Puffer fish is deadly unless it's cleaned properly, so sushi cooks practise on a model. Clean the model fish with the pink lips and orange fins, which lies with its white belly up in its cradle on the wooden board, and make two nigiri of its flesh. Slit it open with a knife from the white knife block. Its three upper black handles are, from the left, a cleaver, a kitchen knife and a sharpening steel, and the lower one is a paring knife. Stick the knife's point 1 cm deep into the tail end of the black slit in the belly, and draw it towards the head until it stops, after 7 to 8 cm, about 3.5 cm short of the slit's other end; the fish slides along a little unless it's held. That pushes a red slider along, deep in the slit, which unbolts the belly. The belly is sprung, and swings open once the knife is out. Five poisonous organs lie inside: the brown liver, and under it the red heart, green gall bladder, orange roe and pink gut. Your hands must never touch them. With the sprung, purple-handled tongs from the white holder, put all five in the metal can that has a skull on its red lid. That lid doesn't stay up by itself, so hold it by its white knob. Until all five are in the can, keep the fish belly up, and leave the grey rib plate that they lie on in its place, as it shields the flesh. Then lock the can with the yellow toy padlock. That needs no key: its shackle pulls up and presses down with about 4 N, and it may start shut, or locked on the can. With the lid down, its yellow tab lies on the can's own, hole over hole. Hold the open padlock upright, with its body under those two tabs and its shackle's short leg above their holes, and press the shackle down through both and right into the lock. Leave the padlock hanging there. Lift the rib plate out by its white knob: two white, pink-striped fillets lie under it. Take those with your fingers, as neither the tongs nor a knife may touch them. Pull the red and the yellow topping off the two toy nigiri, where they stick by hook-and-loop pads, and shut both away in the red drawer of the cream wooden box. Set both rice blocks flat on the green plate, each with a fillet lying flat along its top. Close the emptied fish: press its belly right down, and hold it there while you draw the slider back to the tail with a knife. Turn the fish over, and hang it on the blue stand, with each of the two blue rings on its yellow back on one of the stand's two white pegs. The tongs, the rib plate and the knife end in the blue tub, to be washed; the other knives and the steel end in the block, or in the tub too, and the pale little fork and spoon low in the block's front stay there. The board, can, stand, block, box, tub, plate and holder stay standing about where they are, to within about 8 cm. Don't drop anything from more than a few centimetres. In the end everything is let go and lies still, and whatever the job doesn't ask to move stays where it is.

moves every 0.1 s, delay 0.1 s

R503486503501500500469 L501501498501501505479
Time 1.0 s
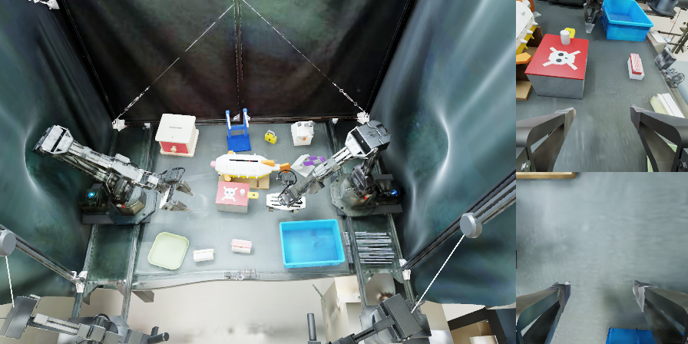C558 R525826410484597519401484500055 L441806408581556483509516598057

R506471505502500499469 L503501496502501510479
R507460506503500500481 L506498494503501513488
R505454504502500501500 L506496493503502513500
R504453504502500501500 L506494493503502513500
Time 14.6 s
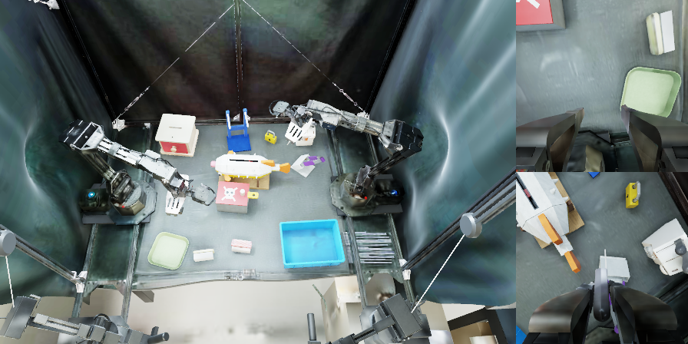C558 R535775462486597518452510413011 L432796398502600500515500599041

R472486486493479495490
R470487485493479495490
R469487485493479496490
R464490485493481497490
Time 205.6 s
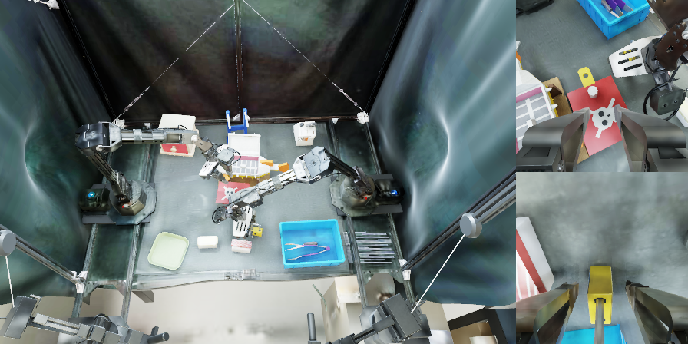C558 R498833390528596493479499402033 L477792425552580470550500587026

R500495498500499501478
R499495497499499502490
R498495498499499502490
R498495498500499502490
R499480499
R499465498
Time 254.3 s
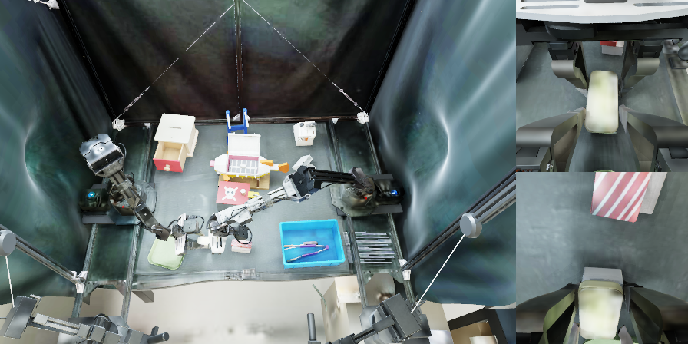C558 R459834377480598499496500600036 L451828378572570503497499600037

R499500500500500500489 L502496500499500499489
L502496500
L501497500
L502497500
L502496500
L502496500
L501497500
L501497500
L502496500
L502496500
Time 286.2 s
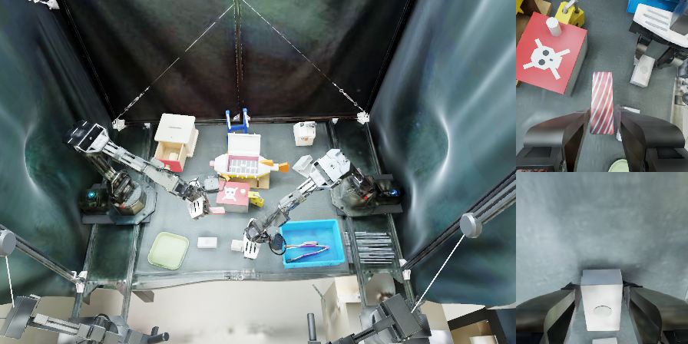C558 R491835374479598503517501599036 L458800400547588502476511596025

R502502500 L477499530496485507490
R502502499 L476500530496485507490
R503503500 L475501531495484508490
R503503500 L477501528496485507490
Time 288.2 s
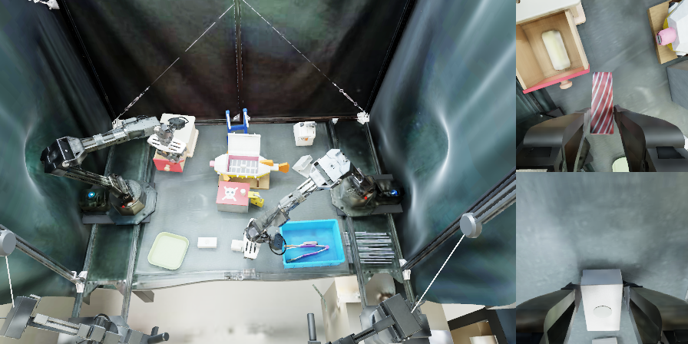C558 R491835374479598503517501599036 L418795453509600503407508536025

R502502499 L479504531494485507490
R502502500 L481504529495486506490
R503502499 L482511529495486506490
R503503500 L482518530494487506490
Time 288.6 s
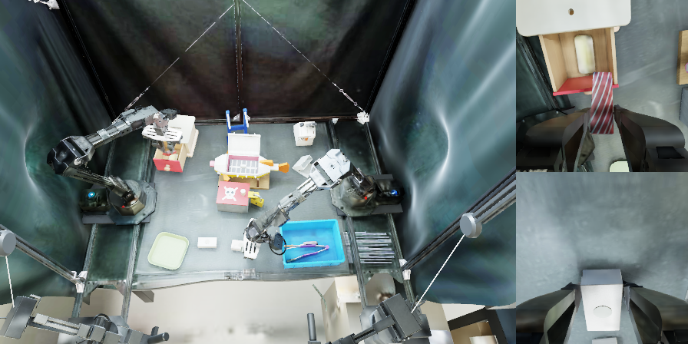C558 R491835374479598503517501599036 L411796463503600499402503520025

R502502499 L485518525495490505490
R502502499 L492526518498494503490
R503502499 L498534512
R502502499 L500533507
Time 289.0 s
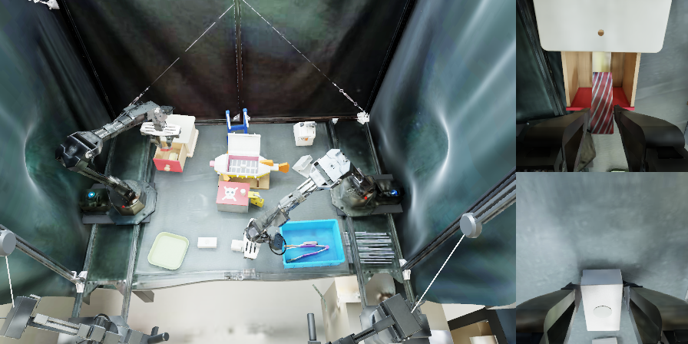C558 R491835374479598503517501599036 L408803470501600497401501511025

R502502499 L498531505502500502490
R502502499 L497530502505499502490
R502502499 L498529501506499501490
R502502499 L499520499504500501490
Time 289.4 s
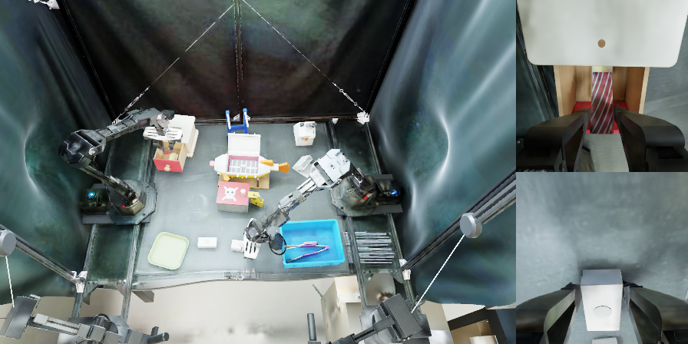C558 R491835374479598503517501599036 L408811472501600504401500511025

R502502499 L499517499504500501490
R502502500 L499516499504500501490
R502502499 L499516499504500501490
R502502499 L499515499503500501490
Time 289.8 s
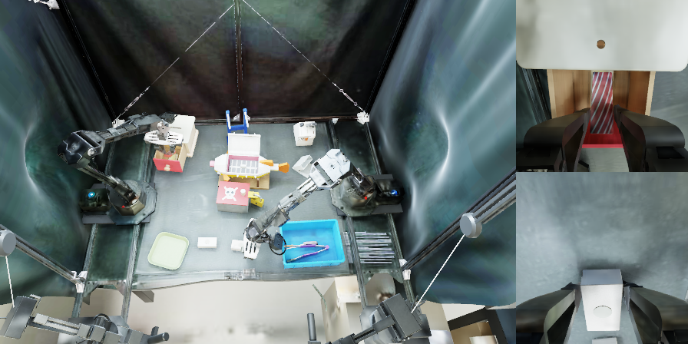C558 R491835374479598503517501599036 L408815473501599510401500511025

R502502499 L499515499503500501490
R503503500 L498515498503500501490
R503503500 L498514498503500501490
R502502499 L498511498
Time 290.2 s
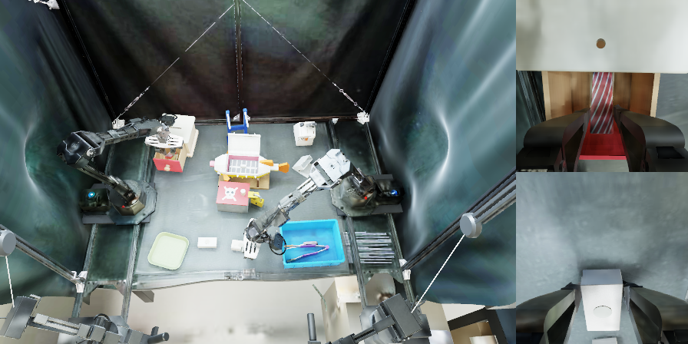C558 R491835374479598503517501599036 L408818473502599516401500511025

R502502499 L499509497
R503503500 L499507496
R502502499 L499506497
R502502500 L498507497
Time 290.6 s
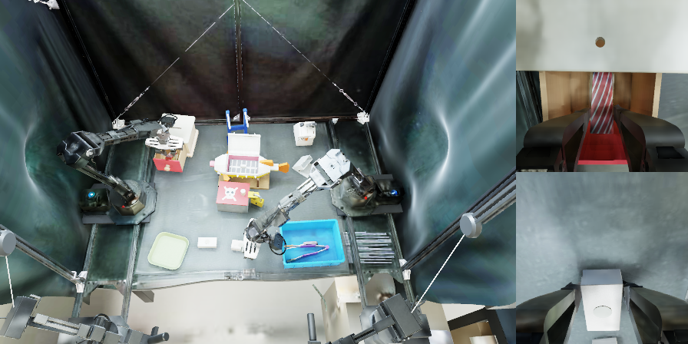C558 R491835374479598503517501599036 L408819473502599517401500511025

R503502499 L498506497
R503502499 L498506497
R502502499 L498506497
R502502499 L498506497
R502502499 L498506497
R502502499 L498506497
R502502499 L498506497
R502502499 L499505498
R502502499 L499506497
R502502499 L499505498
R502502499 L499505498
R502502499 L499505498
R502502499 L499505498
R503502499 L499505498
R502502499 L499505498
R502502499 L499503499
R502502499 L500503499
R502502499 L499502499
R502502499 L499502499
R502501499 L499502499
R502502500 L499502499
R502502499501499500519 L499503499499500501514
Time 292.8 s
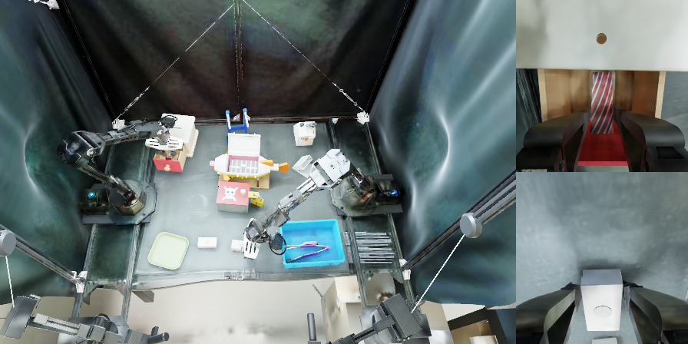C558 R491835374479598503517501599036 L408819473502599516401500511025

R502502500501499499519 L500502499500500501509
R502502499501499499514 L500502499500500501505
R502501498
R502502499
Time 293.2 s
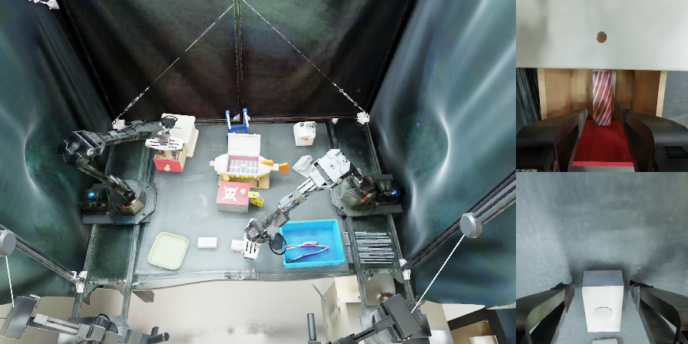C558 R491835374479598503516500599053 L408820473501599516401499511033

R501501499
R501502498
R501502499
R502501498
R502502499
R502502498
R502488498 L500483498493500500500
R502474498 L500465497487500501500
R501461499499502501500 L500456493489499500509
R496451498497506503500 L500454490494499499509
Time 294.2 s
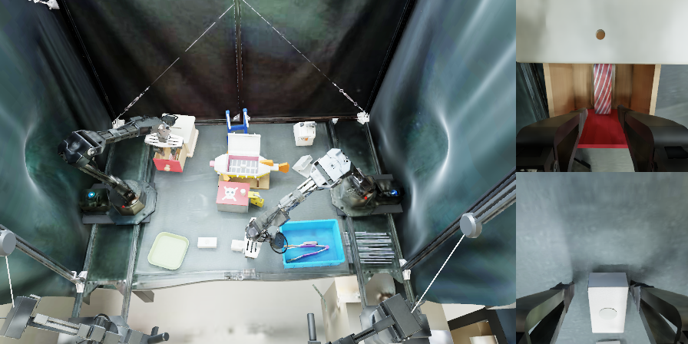C558 R493830375482598505518498598054 L407811470498600504401498511039

R496460500496513503500 L501470483506500497506
R495470505495519503500 L501487479516501497500
R495479508494522503500 L500500474521502497500
R495481510494523504500 L499505475523502498500
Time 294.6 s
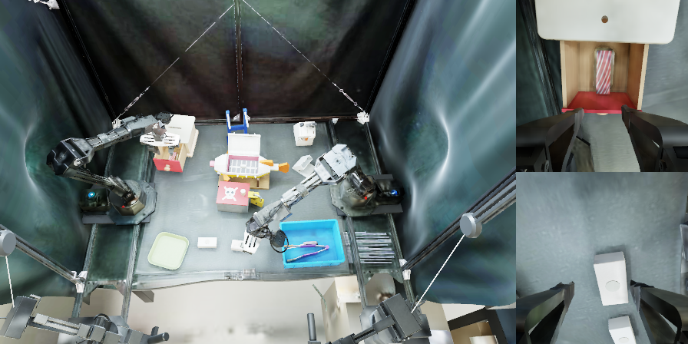C558 R493824377482598505536502593054 L407806463501598518400499509042

R496482510494523503479 L497510478523502498500
R498484511494523503479 L497513481523503499500
R499486511495523502487 L498519486524503499500
R499486511495523502500 L498524490524503500500
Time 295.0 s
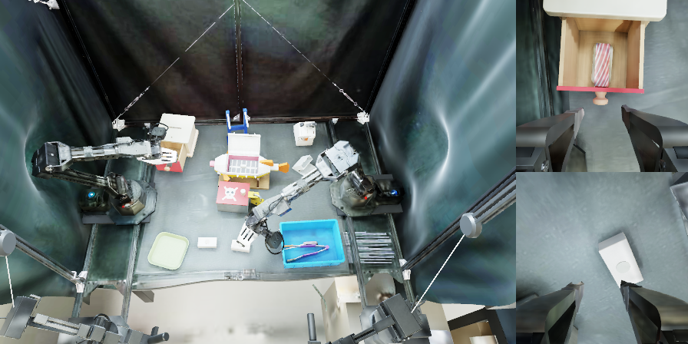C558 R492820381482598505564508576033 L407811454505588548400502508042

R500487510495522502500 L498531498524504501500
R500487511495522502500 L499536505523503501500
R500489507496515502500 L498526507516503502500
R500489507496515501500 L499515515511503503500
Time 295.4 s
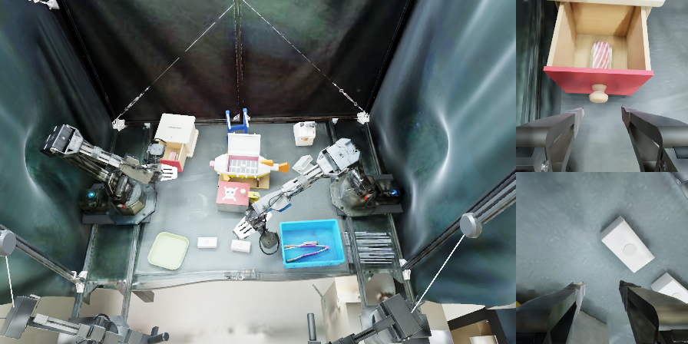C558 R492818385482598505579511561033 L407821454508575565401502510042

R500489508495518501500 L499510524507501502500
R500487511495522502500 L499507533505500502500
R499486512495523502500 L498503536503499502500
R500486511495523502500 L499501538
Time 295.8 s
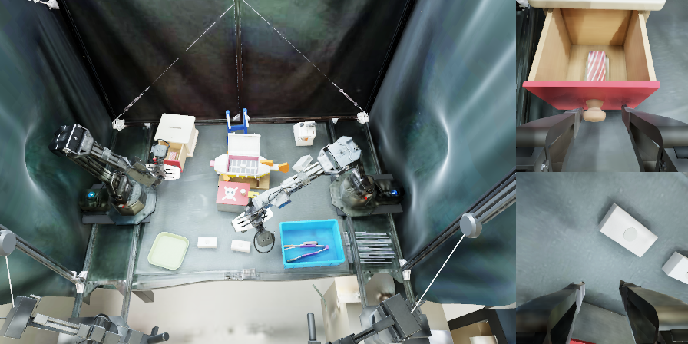C558 R492816388483598505592514536033 L408824465509572569401501511042

R500488511495523502500 L499500540
R499487512494524502500 L503498541
R500488511494523502500 L505497541
R500487512495523502500 L504497535
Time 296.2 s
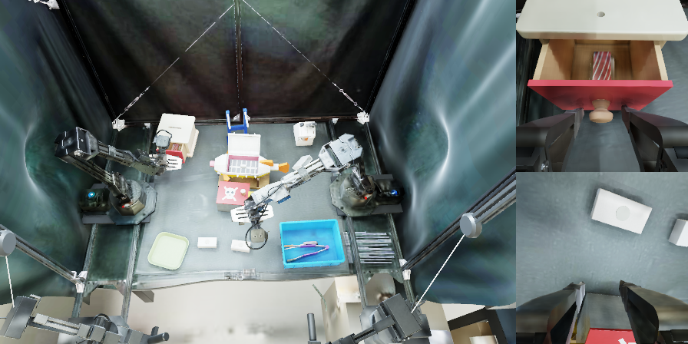C558 R492814392484599505598516511033 L409825476508572569401500511042

R500487511495523502500 L503497529
R500487511495523502500 L503497525
R499487511494523502500 L503496524
R500487511494523502500 L502496517
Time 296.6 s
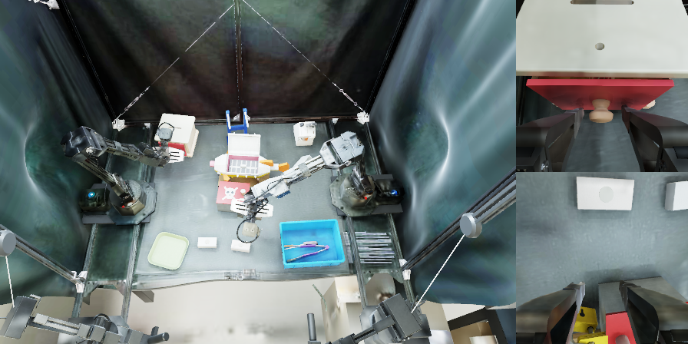C558 R493812396485599505597516482033 L410825484508572569401500511042

R500488511494523502500 L501496511
R499487511495523502500 L501496507
R500487511495523502500 L500496506
R500487510495523502500 L500496506
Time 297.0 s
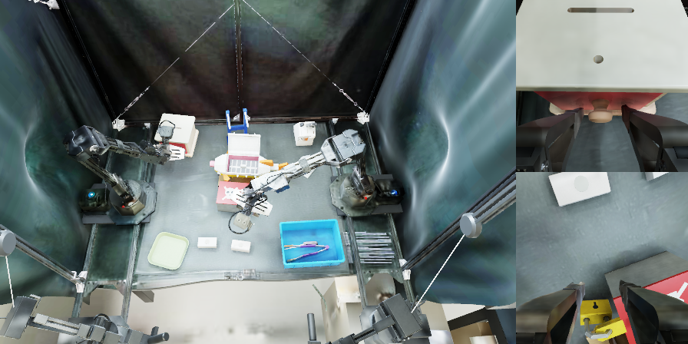C558 R493810401486599504588515454033 L410825485508572569401500512042

R499487511495523502500 L499496505
R500487511495523502500 L500496505
R499487510495523502500 L500496506
R499486511494523503500 L500496505
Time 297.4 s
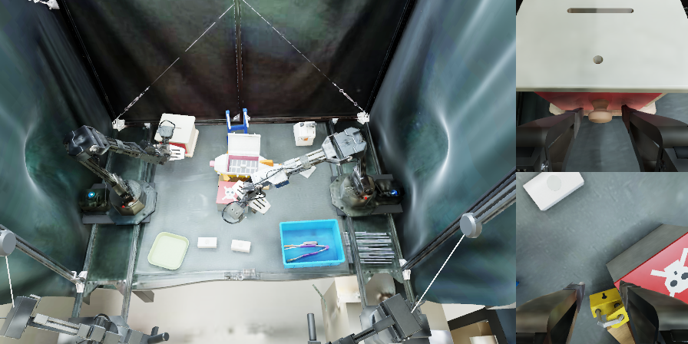C558 R493808405486599504571512431033 L410825485508572569401500512042

R499486511494523503500 L499496505
R498486511495523503500 L500496505
R499488512495524502500 L500496505
R499488512495523502500 L500496505
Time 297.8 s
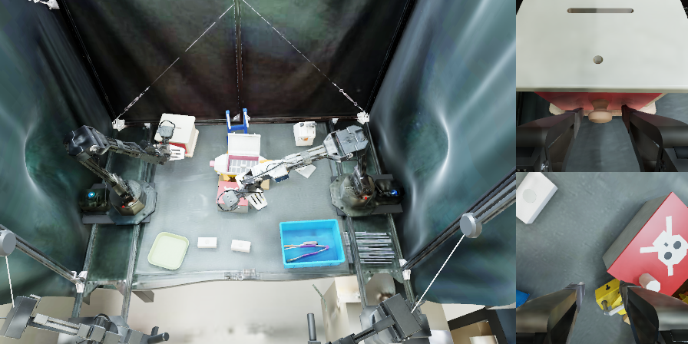C558 R494806409486599503548509413033 L410825485508572569401500512042

R498487512495523503500 L499497505
R497487515495523503500 L499496505
R498487518495523502500 L500496505
R496488527495523502500 L500496505
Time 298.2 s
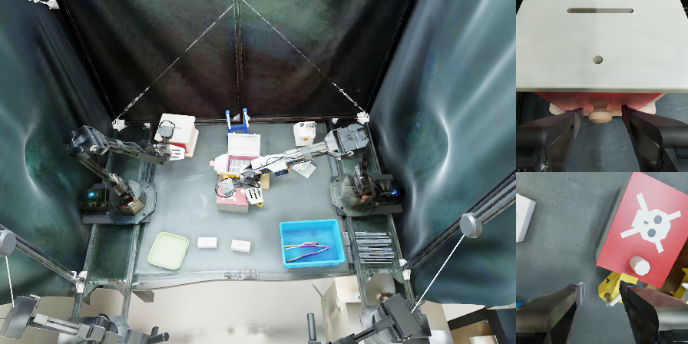C558 R494804415487599501518504402033 L410825485508572569401500512042

R494488534495523503500 L500496505
R492489540496518503500 L500496505
R491490541497513503500 L499497505
R490491541498510503500 L500496505
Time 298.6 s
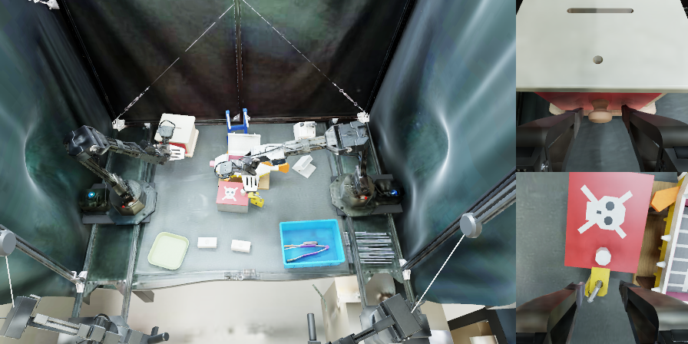C558 R493803427487599500498500400033 L410825485508572569401500512042

R490491528499506503500 L499496505
R490494529500503503500 L500496505
R489497532 L500496505
R487498539 L499496505
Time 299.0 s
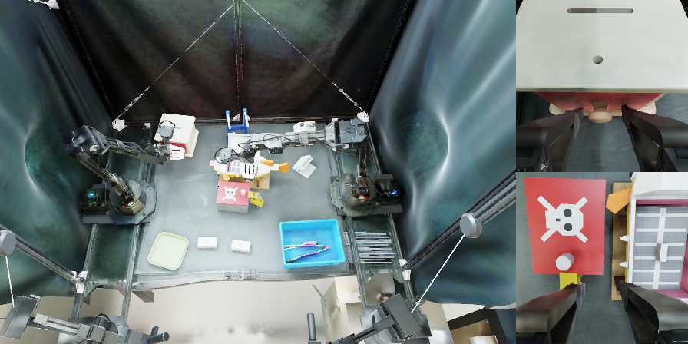C558 R492802438486599500494499400033 L410825485508572569401500512042

R489497532 L499496505
R489499528 L500496505
R488500526 L499497505
R489501525 L500496505
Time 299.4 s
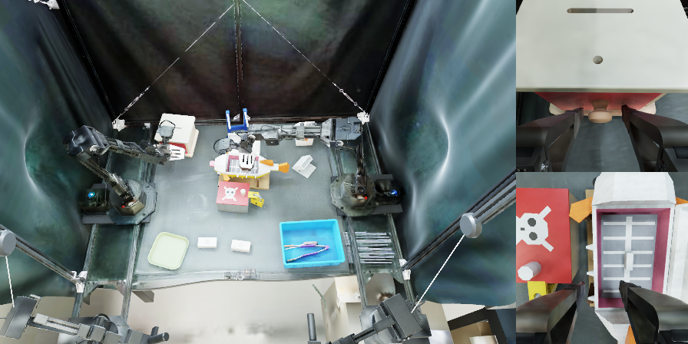C558 R489804449486599500493499400033 L410825485508572569401500512042

R491501524 L501496505
R492498517 L500496505
R492501509 L499497505
R493503505 L500496506
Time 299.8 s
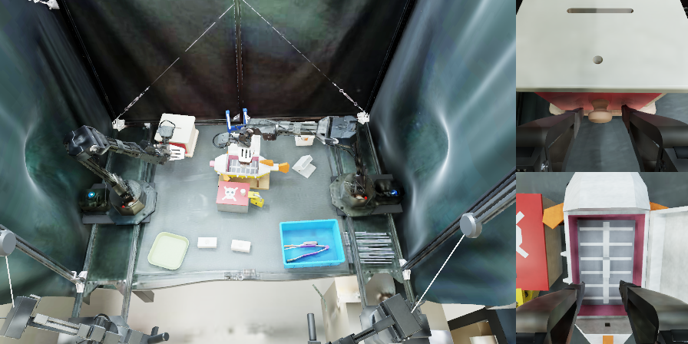C558 R489806456486599500492499400033 L410825485508572569401500512042

R493505502 L500497505
R494505502 L500496505
R497506502 L500496505
R498507501 L500496505
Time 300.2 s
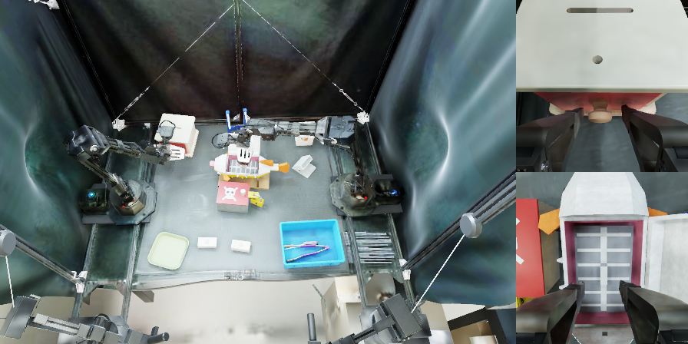C558 R487807456484599500493499400033 L410825485508572569401499512042

R498506502 L500496505
R498506501 L500496505
R498505500 L500496505
R498503500 L499496505
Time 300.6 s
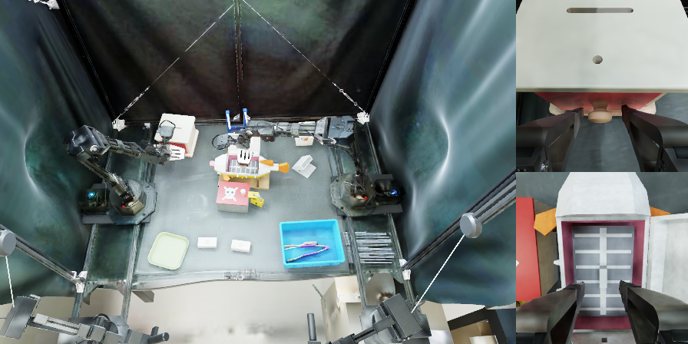C558 R487809456484599500493499400033 L410825485508572569401499512042

L499496505
L500496505
L500496505
L499497505
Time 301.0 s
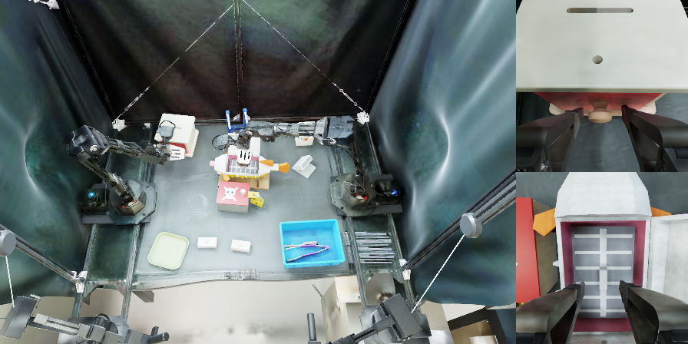C558 R487810456484599500493499400033 L410825485508572569401499512042

L499496505
L500496505
L500496505
L499496505
L499496505
L500496505
L500496505
L500496505
L499496505
L500496505
L500496505
L500496505
L499496505
L500496505
L499496505
L500496505
L500496505
L499496505
L500496505
L500496505
R500502501 L499488492
R501506500 L497480480
R500509500 L497475470
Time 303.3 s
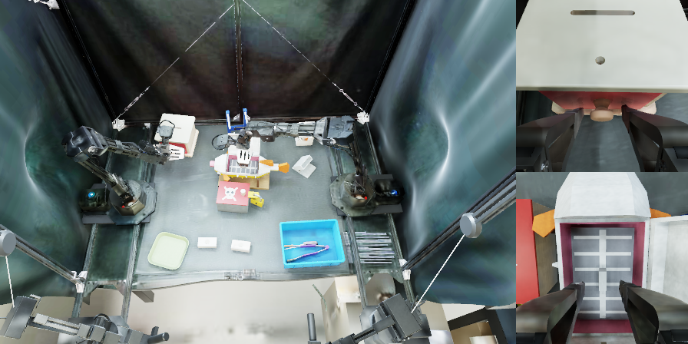C558 R487810457483599500493499400033 L410822483508571570401500512042

R500507500 L496483478
R500507500 L499487476498502501514
R500508499 L501487471498505503514
R500510499 L507485463498508503508
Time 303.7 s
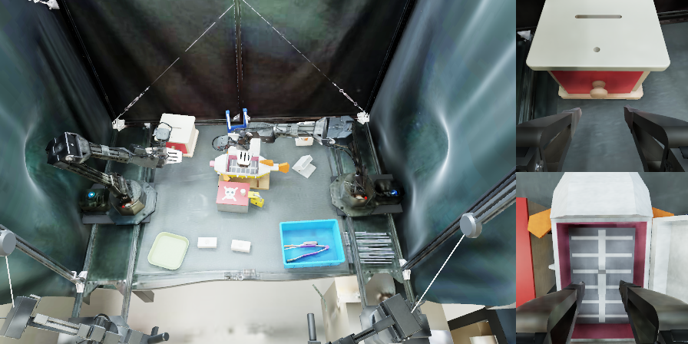C558 R487813457483599500493499400033 L411815471511572568401499516055

R500507500 L504490475499505502500
R501508500 L507492477498507503500
R500509500 L513491474497511504500
R501510500 L517489470497513504500
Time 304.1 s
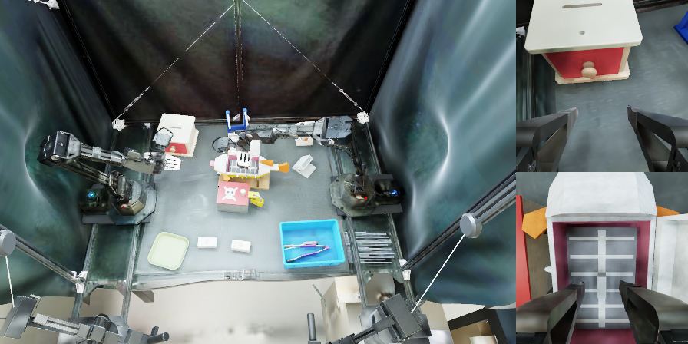C558 R487815457483599500493499400033 L413813463514574565403496525056

R500506500 L519488468497514504500
R500504499 L519487467497514504500
R500502499 L518488469497513503500
L519488468497514503500
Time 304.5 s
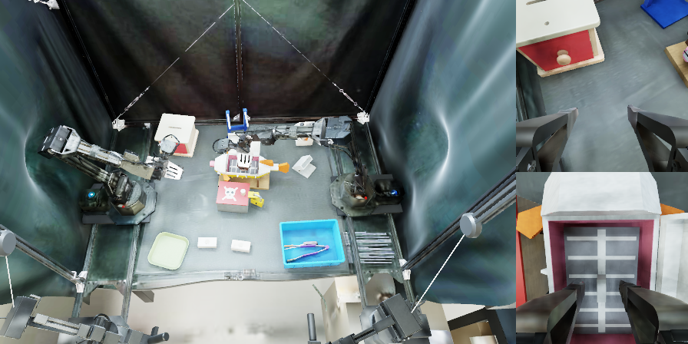C558 R487817457484599500493499400033 L419810451522578559410493542056

L519488466497515504500
L519489468497514504500
L518491467496514504500
L518492465496515504500
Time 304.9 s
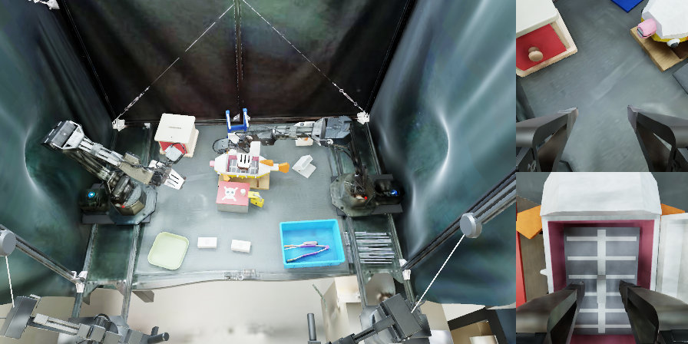C558 R487817457484599500493499400033 L424808439528581551419491558056

L516492469497513503500
L517494467497514504500
L517495465497516504500
L515496470497513503500
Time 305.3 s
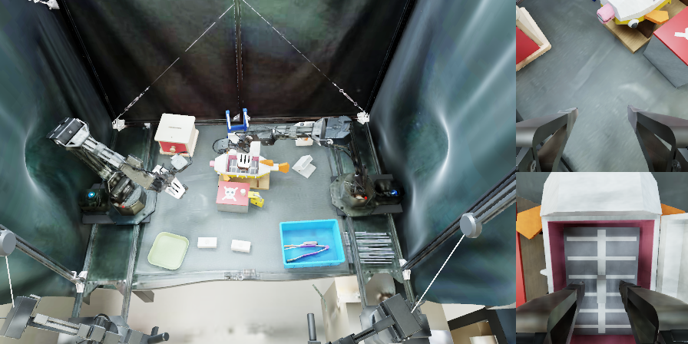C558 R487817457484599500493499400033 L429807427531585543431489572056

L516497468496514503500
L517499465496516504500
L514498470496514503500
L514500468496514503500
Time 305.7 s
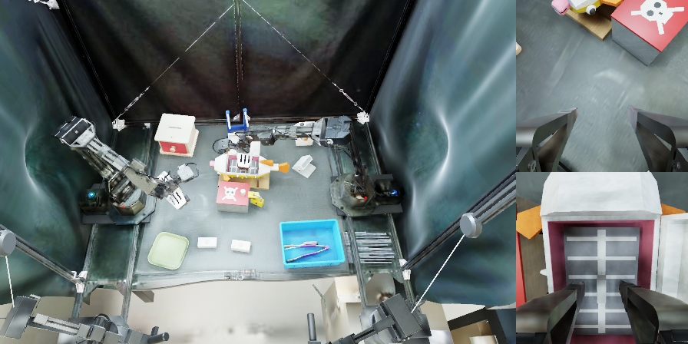C558 R487817457484599500493499400033 L433808415534589532447490584056

L515502465496516503500
L512501470496513502500
L513502468495514502500
L513505465495516503500
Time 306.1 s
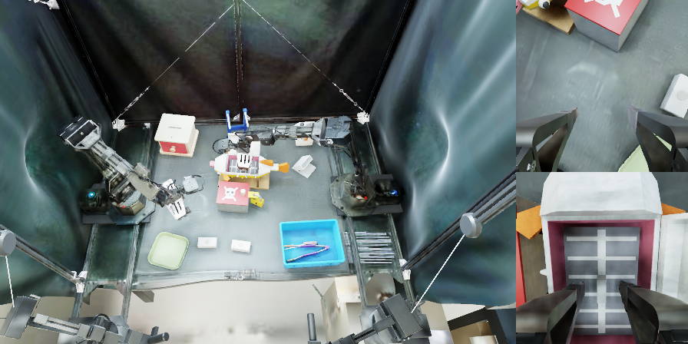C558 R487817457484599500493499400033 L436810404534591522463491593056

L511504471496513503500
L511503469496514503500
L514505465495516503500
L511504471496513502500
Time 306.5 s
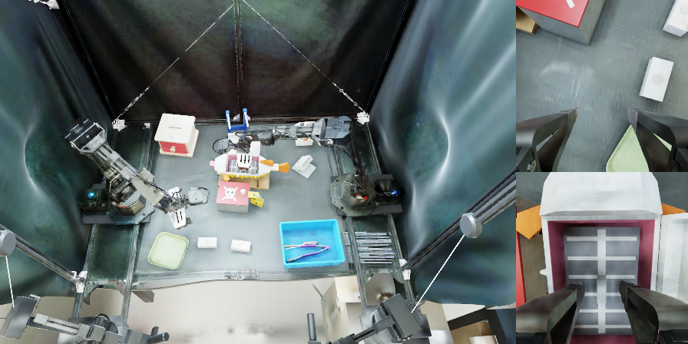C558 R487817457484599500493499400033 L439813394532594512481494598056

L512504471496512502500
L513505470496513502500
L512505470496513502500
L509502479496508501500
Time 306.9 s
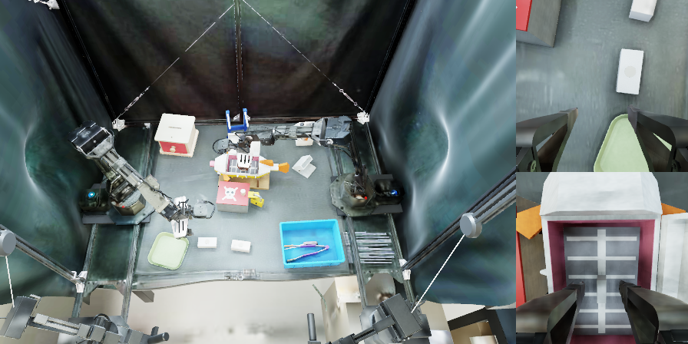C558 R487817457484599500493499400033 L441817386529595505494496600056

L509503485497504500500
L510506489498502499500
L510506490498502499500
L508505491
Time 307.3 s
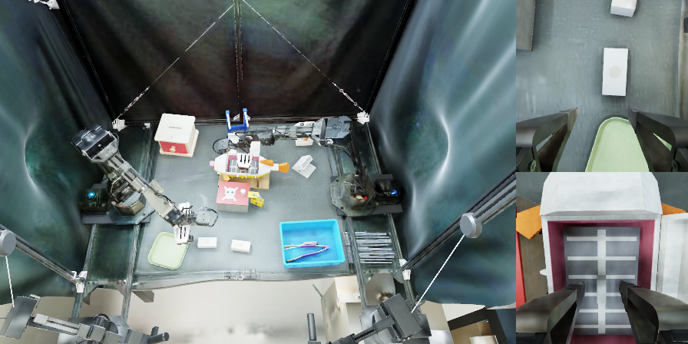C558 R487817457484599500493499400033 L442820382528596503498498600056

L508503492
L508501493
L507500493499502498500
L507500495
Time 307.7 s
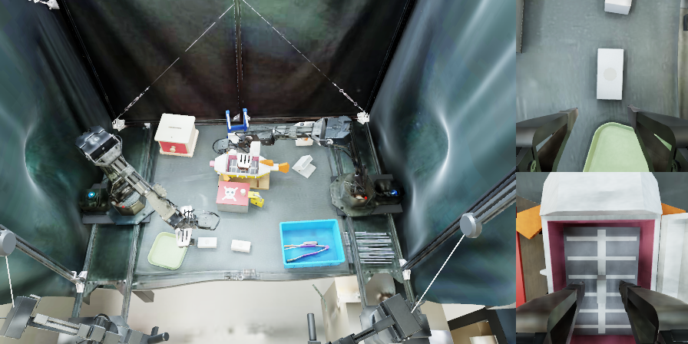C558 R487817457484599500493499400033 L443823381528596502499498600056

L507500494
L507500494
L506497495
L506495495
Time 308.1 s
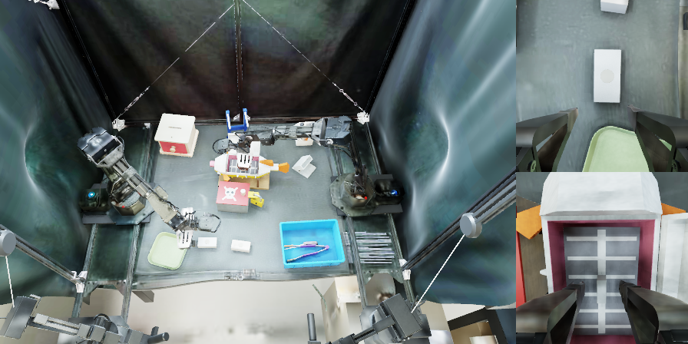C558 R487817457484599500493499400033 L444825380528596502500498600056

L505495496
L505495497
L505495497
L504495497
L505494496
L505495497
L505495498
L505495497
L505494497
L505494497
L505494497
L505495498
L505494497
L505495497
L505494497
L505495497
L505494497
L505494497
L505495497
L505495497
L505494497
L505494496
L505495497
L505494497
R500500500500500500468 L505494497
R500500500500500500468 L505494497
